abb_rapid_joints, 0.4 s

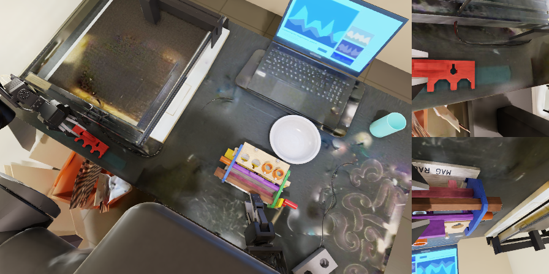R joints 15 -55 60 -125 47 32 -10, 254 -94 108, 75 50 -43, 50 0 87, 37. L joints 15 54 10 -46 -13 -58 -78, 181 530 62, -4 -49 -87, -100 9 0, 25. Camera 166 16 899, 24 13 -96, 49 -87 0
T_ROB_R: MoveAbsJ [15.3,-55.3,59.6,-125.4,47.1,31.7,-10.2], vmax, fine, tool0;
T_ROB_R: g_MoveTo 36.9;
T_ROB_L: MoveAbsJ [14.7,53.6,9.8,-45.5,-12.5,-57.8,-78.3], vmax, fine, tool0;
T_ROB_L: g_MoveTo 25.2;

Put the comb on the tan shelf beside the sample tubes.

T_ROB_R: MoveAbsJ [14.1,-54.0,59.7,-124.2,47.1,31.4,-9.4], vmax, fine, tool0;
T_ROB_R: g_MoveTo 36.0;
T_ROB_L: g_MoveTo 24.7;
